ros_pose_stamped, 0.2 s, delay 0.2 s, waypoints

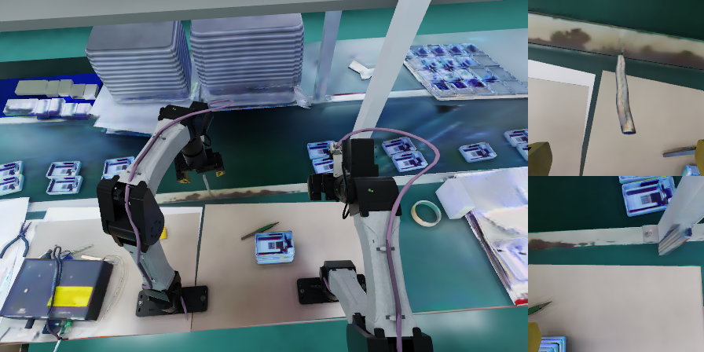R 208 -234 247, 57 0 -82, 1 -100 0, 94. L 318 128 161, 0 1 -100, 18 -98 -1, 80. Camera -152 -45 878, 54 -1 -84, -6 -100 -3
right_pose: {position: {x: 0.2079, y: -0.2340, z: 0.2467}, orientation: {x: -0.955, y: -0.003, z: -0.297, w: 0.001}}
right_gripper: {position: 0.0938}
left_pose: {position: {x: 0.3178, y: 0.1278, z: 0.1614}, orientation: {x: -0.996, y: -0.092, z: 0.000, w: 0.005}}
left_gripper: {position: 0.0799}

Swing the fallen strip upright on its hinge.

right_pose: {position: {x: 0.2085, y: -0.2337, z: 0.2477}, orientation: {x: -0.954, y: -0.001, z: -0.300, w: -0.001}}
right_gripper: {position: 0.0944}
left_pose: {position: {x: 0.2569, y: 0.1135, z: 0.2035}, orientation: {x: -0.979, y: -0.093, z: -0.183, w: 0.017}}
left_gripper: {position: 0.0944}
